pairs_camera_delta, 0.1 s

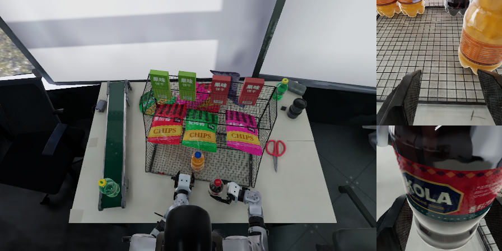R 115 279 1020, -92 -16 36, 32 -83 45, 61. L -9 219 1078, 11 -61 78, 99 11 -5, 54. Camera 1108, -2 -48 -88

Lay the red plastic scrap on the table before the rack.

R: position x=+0 y=+0 z=+0 rotation rx=+0.0 ry=-0.1 rz=+0.1 grip=-40 | L: position x=-9 y=+1 z=+1 rotation rx=-2.0 ry=-1.9 rz=-2.6 grip=-11
